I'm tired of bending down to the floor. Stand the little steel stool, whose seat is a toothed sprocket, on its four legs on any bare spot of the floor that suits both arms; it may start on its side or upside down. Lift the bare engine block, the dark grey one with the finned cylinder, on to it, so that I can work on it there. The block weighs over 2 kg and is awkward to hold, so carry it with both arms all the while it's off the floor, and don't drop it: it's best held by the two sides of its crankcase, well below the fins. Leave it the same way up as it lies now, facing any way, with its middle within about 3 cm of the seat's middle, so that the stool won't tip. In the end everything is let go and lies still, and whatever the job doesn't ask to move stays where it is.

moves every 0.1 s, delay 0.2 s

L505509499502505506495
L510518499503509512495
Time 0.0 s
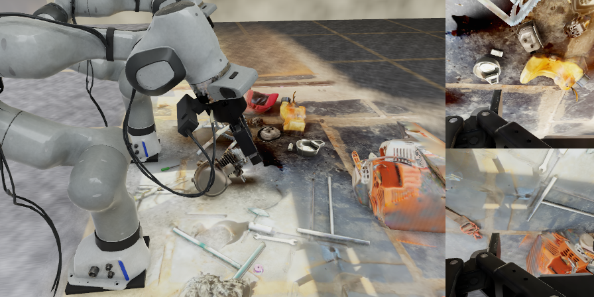C532 R520599404545589507487498599087e371553400 L503594580549587506492497600088e354554551

L519528498505514519487
L523532499506518523491
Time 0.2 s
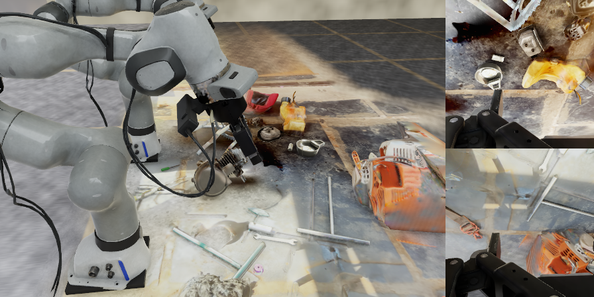C532 R520599404545589507487498599087e371553400 L503597580544590506497495600085e357551552

L523535498506519525484
L523533499506519524491
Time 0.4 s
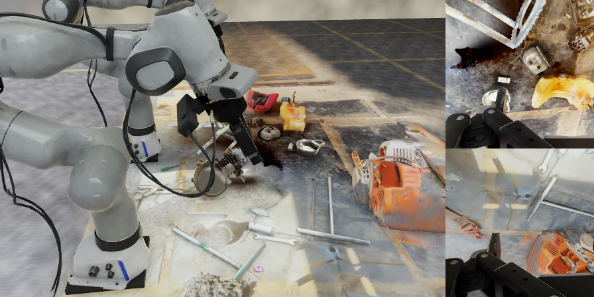C532 R520599404545589507487498599087e371553400 L507604579530595505510491599077e368541556

L519533500506518524484
L517533502507518524491
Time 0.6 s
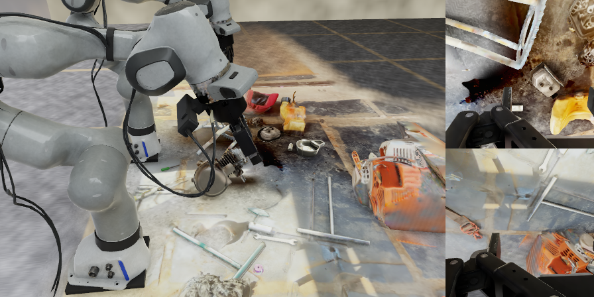C532 R520599404545589507487498599087e371553400 L512612579513599507526490596068e384532559

L513536503505513517490
L510539503503507510500
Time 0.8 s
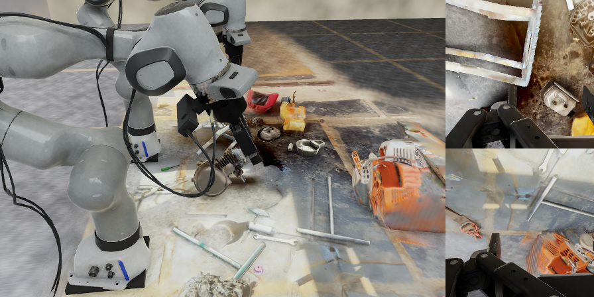C532 R520599404545589507487498599087e371553400 L515618579500600510538491592062e397528561

L501533505501503503500
L499526505
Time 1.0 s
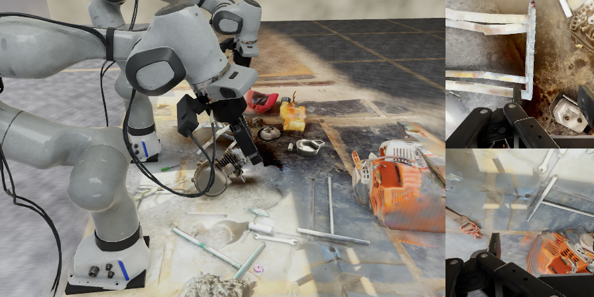C532 R520599404545589507487498599087e371553400 L518628579486598515549494587054e413525560

L498512503
L499504502
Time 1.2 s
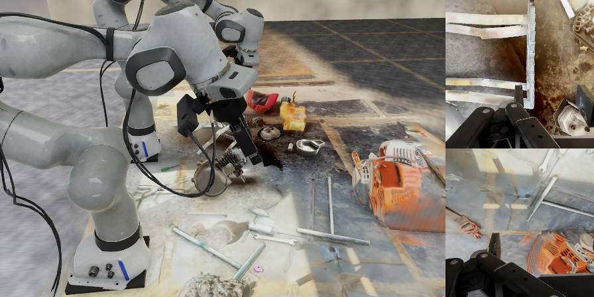C532 R520599404545589507487498599087e371553400 L518635580484597516551494586052e417525560

hold
hold
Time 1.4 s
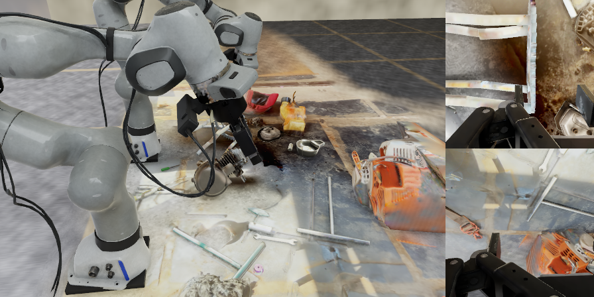C532 R520599404545589507487498599087e371553400 L518637580484598516551494586052e418525560

hold
L497508497
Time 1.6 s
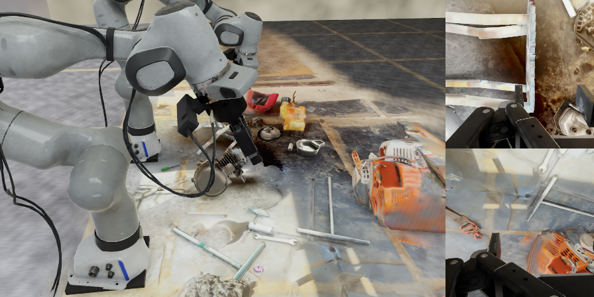C532 R520599404545589507487498599087e371553400 L518637580485598516551494586052e418525560

L494518494500499500500
L494529497
L496532503
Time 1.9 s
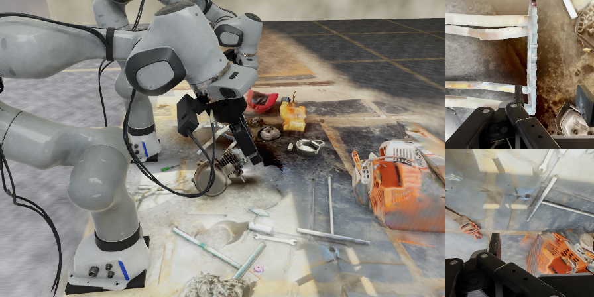C532 R520599404545589507487498599087e371553400 L517639580484597516551494586052e418525560

L497533507
L496532506
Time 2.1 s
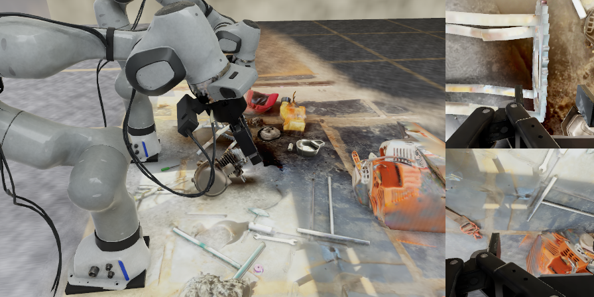C532 R520599404545589507487498599087e371553400 L516645579484597516550494586052e420525560

L497527504500500500460
L498521504500500499460
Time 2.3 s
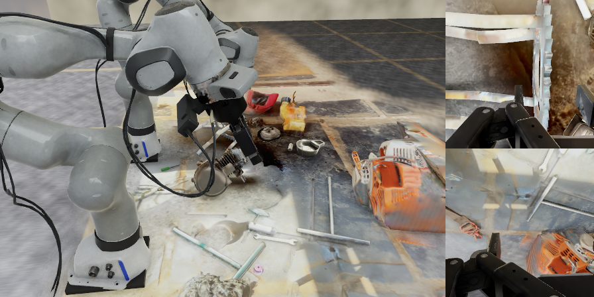C532 R520599404545589507487498599087e371553400 L515651580484597516550494586052e422526561

L499513503500500499460
L498509502500500500462
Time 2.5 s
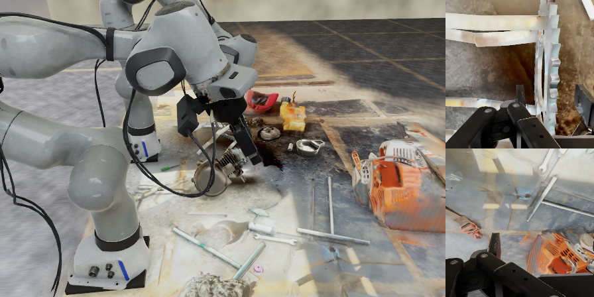C532 R520599404545589507487498599087e371553400 L514658581484597515550495586044e426526561

L500505501500500500472
L501504502500500500482
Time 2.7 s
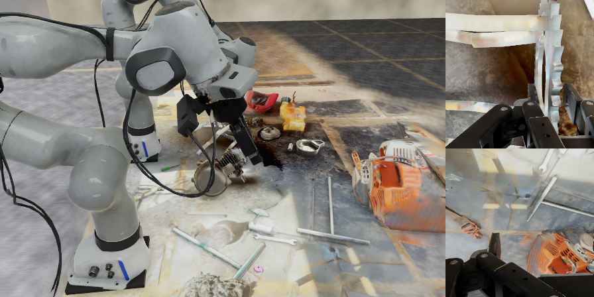C532 R520599404545589507487498599087e371553400 L513660582484598515550495586024e427526561

L500503501500500500492
L500503501500500500493
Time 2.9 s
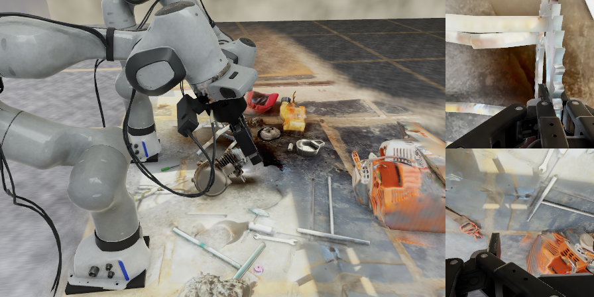C532 R520599404545589507487498599087e371553400 L513661582484598515550495586008e428526561

L500503501500500500493
L500503501500500500493
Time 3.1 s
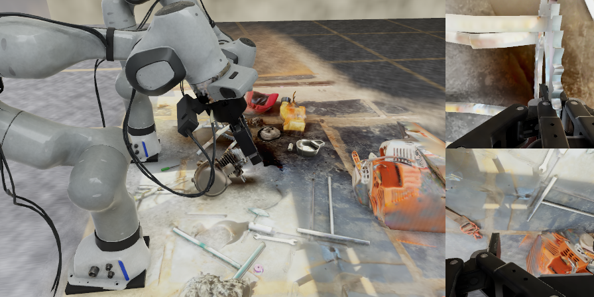C532 R520599404545589507487498599087e371553400 L513661582484598515550494586007e428526561

L500500501
L500497500
L500490501
L500482501
L500474501
L503470500
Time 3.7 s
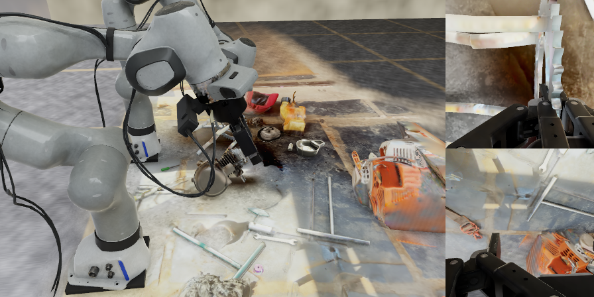C532 R520599404545589507487498599087e371553400 L513661582484598515550495586007e428526561

L502479500
L501489499
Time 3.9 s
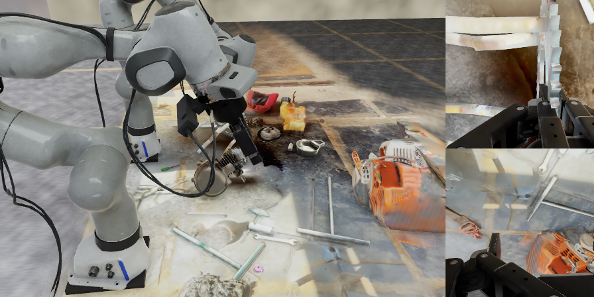C532 R520599404545589507487498599087e371553400 L513656582484597516550494586007e424526561

L502494499
L503493499
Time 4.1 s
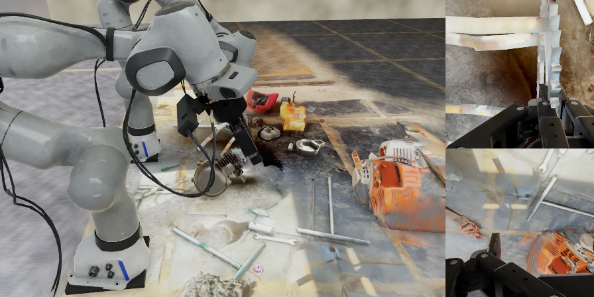C532 R520599404545589507487498599087e371553400 L513654582484597516550494586007e422526561

L504491499
L502493500
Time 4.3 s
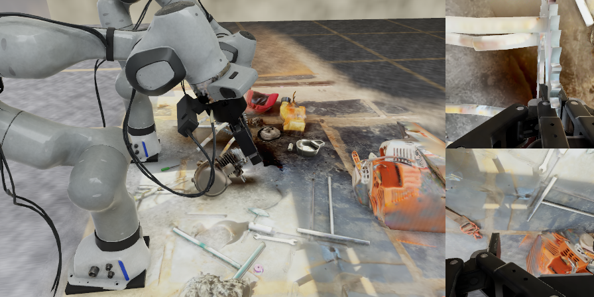C532 R520599404545589507487498599087e371553400 L512654582483597516550495586007e423526561

L499497500
hold
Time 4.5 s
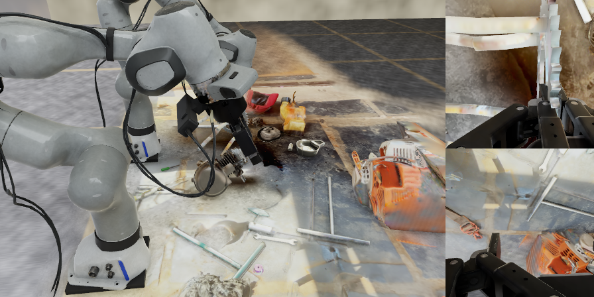C532 R520599404545589507487498599087e371553400 L514653582485598516550494586007e422526561

hold
hold
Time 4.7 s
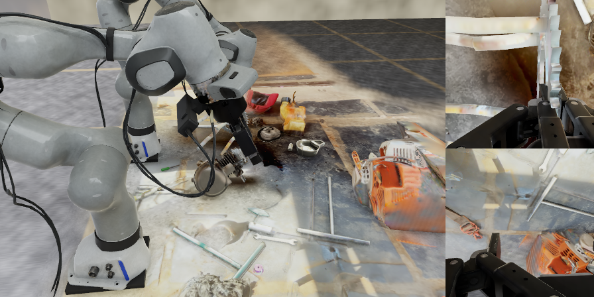C532 R520599404545589507487498599087e371553400 L513652582484597515550495586007e422526561

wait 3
L509491497504500497493
L517482494507500495493
L528468489513501492493
L532463487515501491493
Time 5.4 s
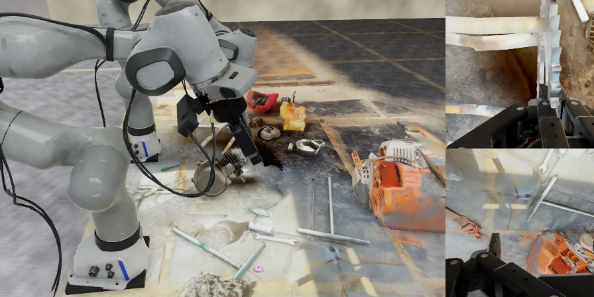C532 R520599404545589507487498599087e371553400 L515650581487597518550491586007e421525560

L535462485518501490493
L536464483517500490493
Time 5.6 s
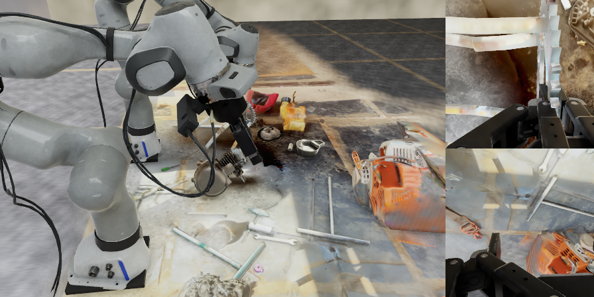C532 R520599404545589507487498599087e371553400 L520645579491597524550483585007e419525560

L537470480519501489493
L540474476521502488493
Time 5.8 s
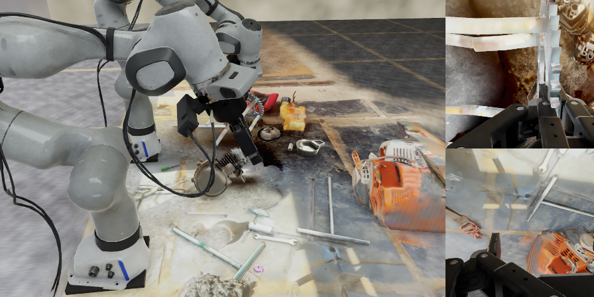C532 R520599404545589507487498599087e371553400 L529635574501592539548466581007e419525557

L540479472522502486493
L538482470521501487493
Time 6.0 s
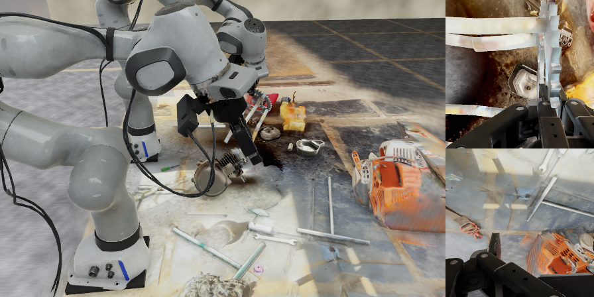C532 R520599404545589507487498599087e371553400 L536628570508586551545451575007e422526555

L536486468521502487493
L535488467522502487493
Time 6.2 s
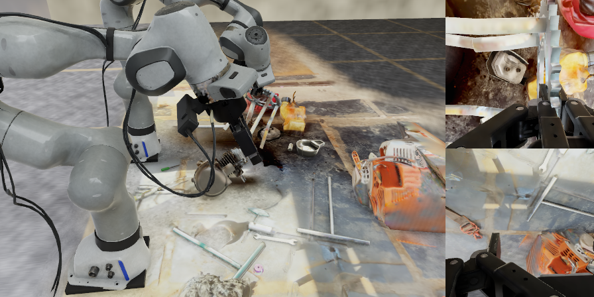C532 R520599404545589507487498599087e371553400 L544625563517576563540436566007e427526553

L532494462522502486493
L531497460523502486493
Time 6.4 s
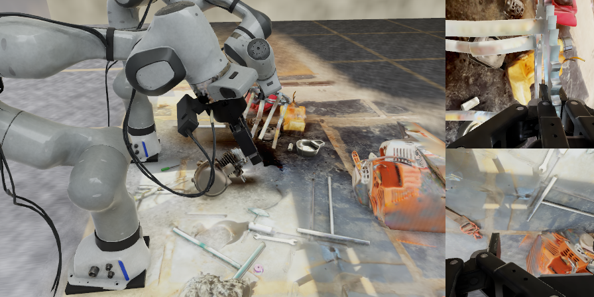C532 R520599404545589507487498599087e371553400 L550622556524564573534424555007e435528550

L529503457523502487493
L527506455522502487493
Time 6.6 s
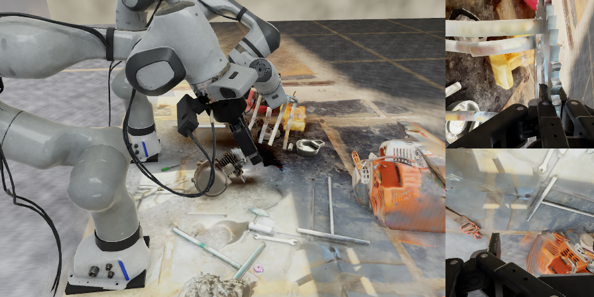C532 R520599404545589507487498599087e371553400 L555621550528553580528416546007e442530547

L523512455521502488493
L520515455521503488493
